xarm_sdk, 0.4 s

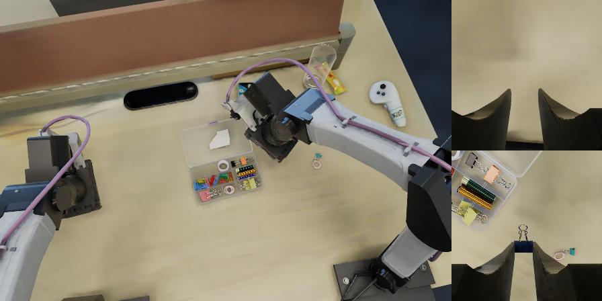R 301 -119 86, 23 15 -96, 69 -72 5, 20. L 241 303 109, 39 4 -92, 11 -99 0, 30. Camera 3 43 868, 38 -6 -92, -16 -99 0
right.set_servo_cartesian([300.9, -118.8, 85.9, 176.9, -15.8, 44.5])
right.set_gripper_position(196)
left.set_servo_cartesian([240.5, 303.3, 109.0, -179.8, -23.1, 6.0])
left.set_gripper_position(294)

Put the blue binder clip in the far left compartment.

right.set_servo_cartesian([302.0, -52.3, 71.8, 176.2, -14.4, 66.8])
right.set_gripper_position(80)
left.set_servo_cartesian([240.4, 303.4, 108.9, -179.7, -23.0, 6.0])
